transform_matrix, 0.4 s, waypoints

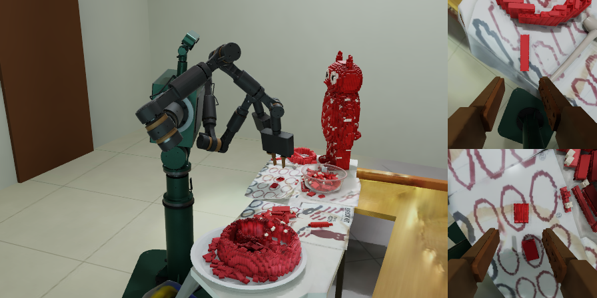R 446 -12 84, 12 14 -98, 79 -61 1, 36. L 411 233 96, 31 13 -94, 37 -93 -1, 28. Base. Camera 333 -1842 816, -6 94 -34, 100 7 0
right matrix: 0.602 0.790 0.117 0.446 0.778 -0.613 0.137 -0.012 0.179 0.009 -0.984 0.084; gripper: 0.036
left matrix: 0.876 0.373 0.305 0.411 0.349 -0.928 0.131 0.233 0.332 -0.008 -0.943 0.096; gripper: 0.028
base: 0.000 0.000 0.000

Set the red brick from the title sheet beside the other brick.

done
